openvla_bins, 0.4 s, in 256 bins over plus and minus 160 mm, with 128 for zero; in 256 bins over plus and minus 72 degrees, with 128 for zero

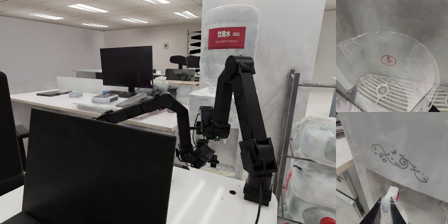R 175 75 989, 6 0 100, 100 3 -6, 10. L 184 240 1058, 31 11 95, 94 9 -32, 73. Camera 374, 0 -97 -25

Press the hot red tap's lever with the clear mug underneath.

127 135 126 128 128 128 26 128 128 128 128 128 128 179
